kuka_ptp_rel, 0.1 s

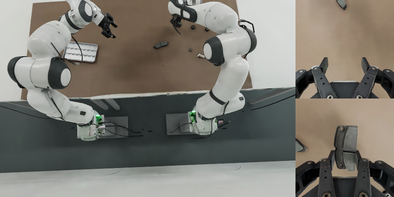R joints 6 22 7 -101 -1 122 -35, 625 -257 79, -4 3 -100, 75 -66 -5, 43. L joints -17 2 0 -120 -36 120 103, 522 171 163, -7 -50 -86, -99 13 0, 76. Camera -177 -17 1162, 24 0 -97, -5 -100 -1

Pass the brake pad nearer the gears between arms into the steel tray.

R: PTP_REL {A1 0.53, A2 -0.21, A3 0.71, A4 -0.35, A5 0.06, A6 0.18, A7 -0.63}
R: GRIP(3.0)
L: PTP_REL {A1 -0.28, A2 0.32, A3 -0.30, A4 0.11, A5 -0.12, A6 0.48, A7 -0.33}
L: GRIP(76.5)
